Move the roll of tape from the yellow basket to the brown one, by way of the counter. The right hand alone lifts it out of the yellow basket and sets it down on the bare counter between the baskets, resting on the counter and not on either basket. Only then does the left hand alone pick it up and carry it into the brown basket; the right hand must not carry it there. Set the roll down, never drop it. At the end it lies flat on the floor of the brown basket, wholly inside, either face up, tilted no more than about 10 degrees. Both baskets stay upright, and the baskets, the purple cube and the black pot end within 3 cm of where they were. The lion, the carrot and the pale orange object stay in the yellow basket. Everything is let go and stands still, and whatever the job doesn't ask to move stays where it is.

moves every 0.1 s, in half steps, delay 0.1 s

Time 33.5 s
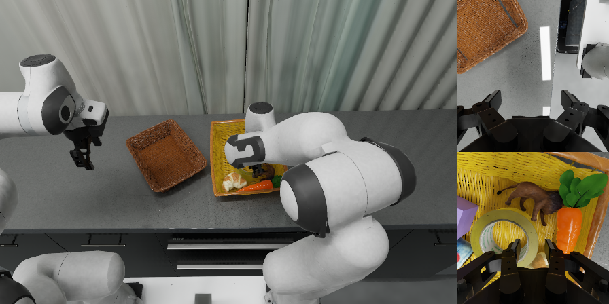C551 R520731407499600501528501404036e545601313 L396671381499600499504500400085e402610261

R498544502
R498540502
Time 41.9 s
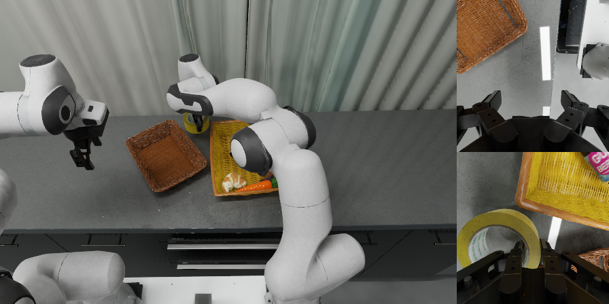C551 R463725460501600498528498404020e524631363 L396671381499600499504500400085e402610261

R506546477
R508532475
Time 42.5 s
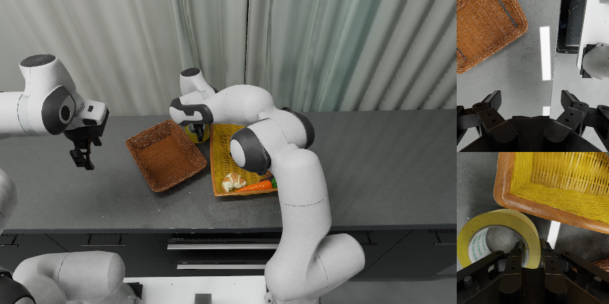C551 R464737457501600498528498404020e524632363 L396671381499600499504500400085e402610261

R514502473
R514502477
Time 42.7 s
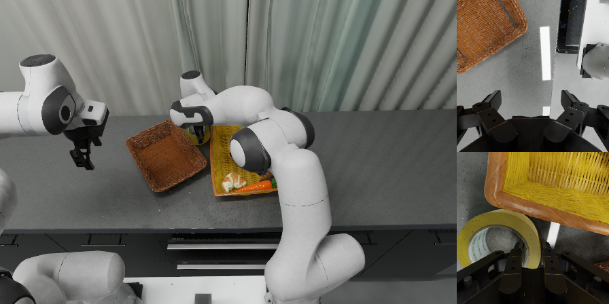C551 R464738456501600498528498404020e524632363 L396671381499600499504500400085e402610261

R514506477
R514512479
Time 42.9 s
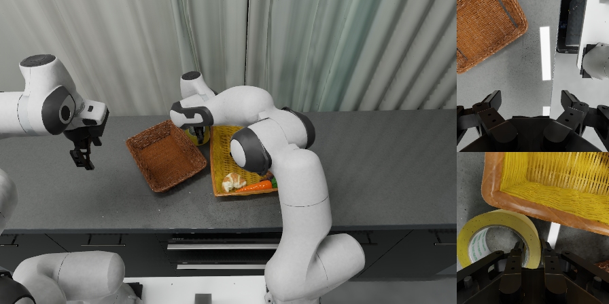C551 R464738456500600498528498404020e524632363 L396671381499600499504500400085e402610261

R514512479
R514512479
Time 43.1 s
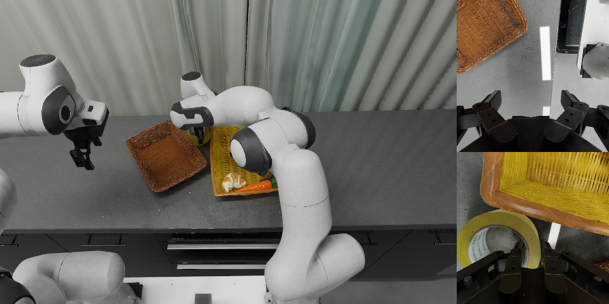C551 R464738456500600499528499404020e524631363 L396671381499600499504500400085e402610261

R514510479
R514510479
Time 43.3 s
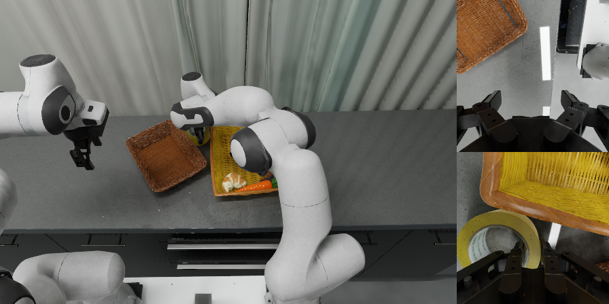C551 R464738456500600499528499404020e524631363 L396671381499600499504500400085e402610261

R514510479
R514510479
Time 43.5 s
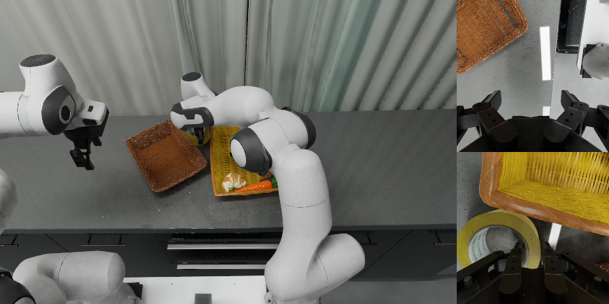C551 R464738456500600500528500404020e524631362 L396671381499600499504500400085e402610261

R515508481
R511508485
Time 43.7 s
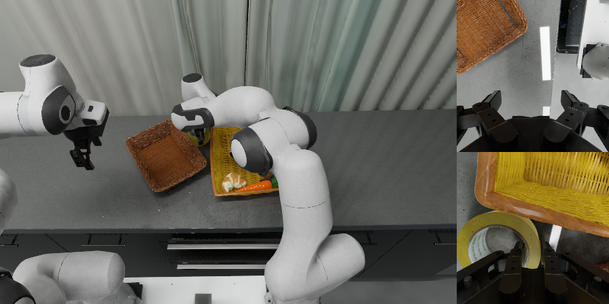C551 R465739454500600500528500404020e525630361 L396671381499600499504500400085e402610261

R507508489
R504508496
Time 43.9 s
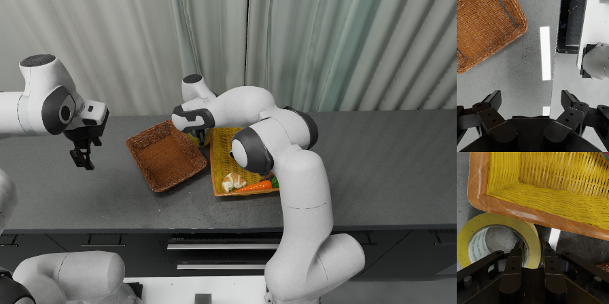C551 R465739453500600500528500404020e525629361 L396671381499600499504500400085e402610261

R502508498
R500508500
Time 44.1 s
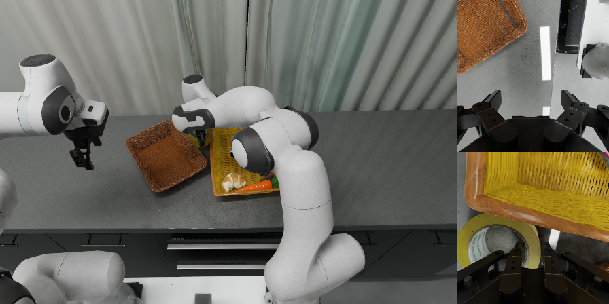C551 R465739453500600500528500404020e525629361 L396671381499600499504500400085e402610261

R500508500
R500506500500498500517
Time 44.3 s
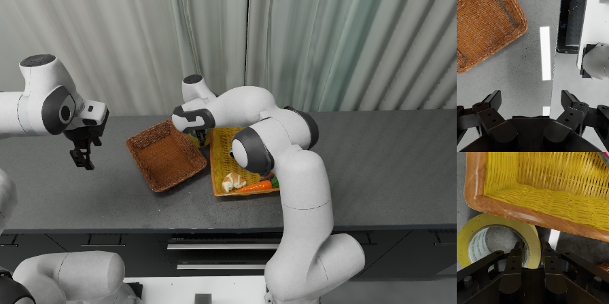C551 R465739453500600500528500404020e525629361 L396671381499600499504500400085e402610261

R500502500500498500517
R500500500500498500517
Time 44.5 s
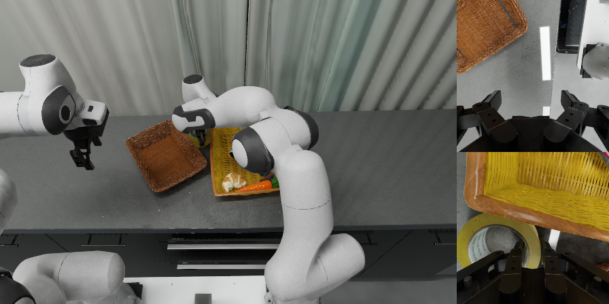C551 R466739453500600500528500404024e525629361 L396671381499600499504500400085e402610261

R498496502500500500509
R493468511 L515508517500498500460
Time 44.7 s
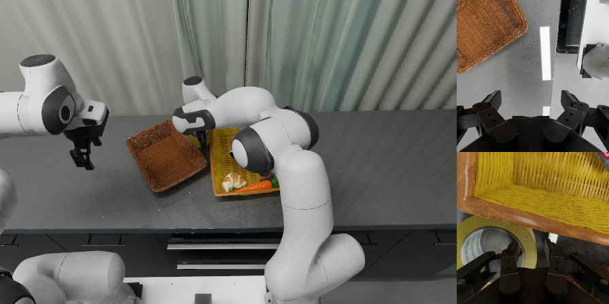C551 R466740452501600499528499404037e525629361 L396671381499600499504500400085e402610261

R491442515 L531516532500496500460
R491414515 L550524552500494500460
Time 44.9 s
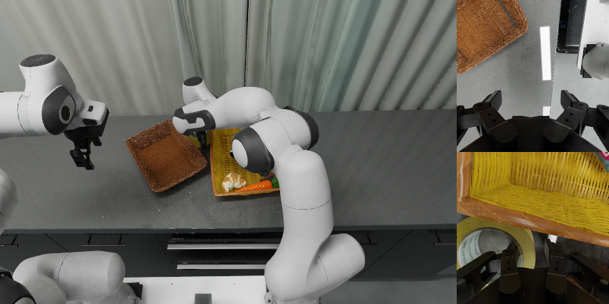C551 R467740451502600499528499404037e525628360 L396671382498600500504500400069e403610262

R491394513 L567536567498492498469
R489384511 L576544578496492496484
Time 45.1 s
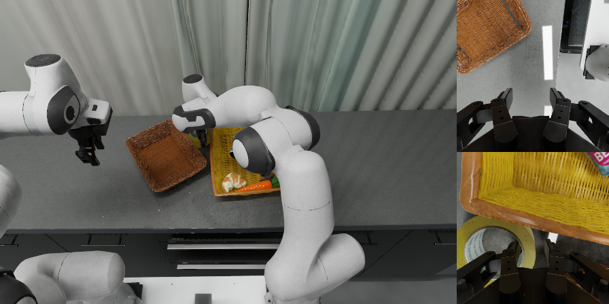C551 R467736452502600499528499404037e525627359 L399672384497600502505502400049e403609263

R487406509 L561536565494494496495
R489410507 L560532570494492496500
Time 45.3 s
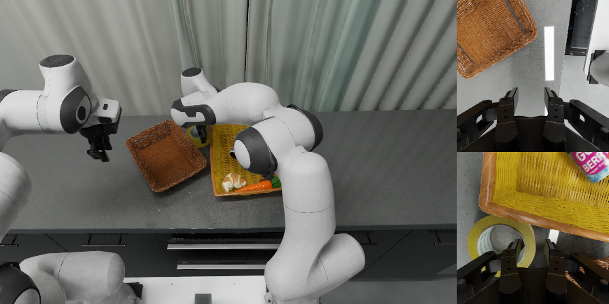C551 R468729452503600500528499404037e526625357 L403674388497600502506502400038e403607266

R491412507498498506500 L564530573496492494500
R490404505498498506500 L573530581498492494500
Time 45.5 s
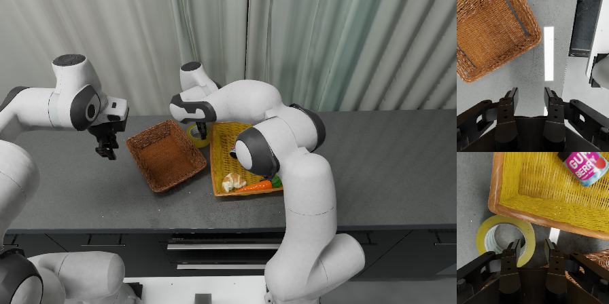C551 R468724452503600501527500404037e527623355 L406677392497600501507501400038e403606271

R489416507499498508500 L561526565496494496500
R504418504497498508500 L565530567496494496500
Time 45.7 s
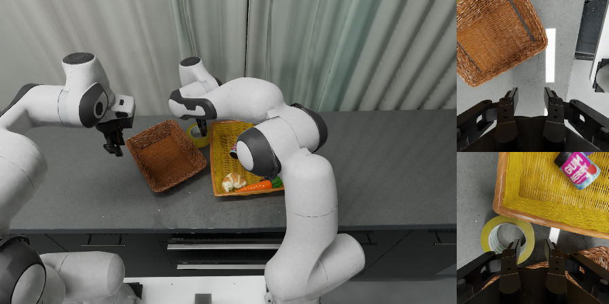C551 R469719452504600501527500404037e527622354 L410678396497600502509502400038e404604276

R520420502497498508500 L568532571496492494500
R534418501497498510500 L574534578496492494500
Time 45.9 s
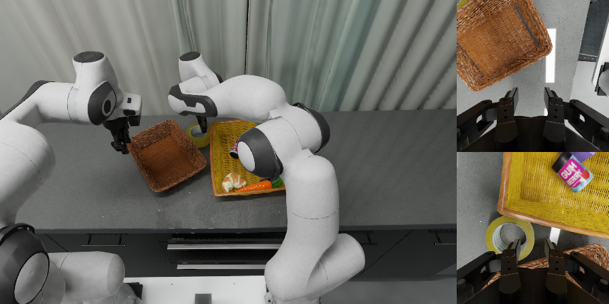C551 R471713452505600501526500403037e528620352 L415681401497600501510502400038e404603281

R526430502497496510500 L563530565496492494500
R540440497497494510540 L568532569496492494500
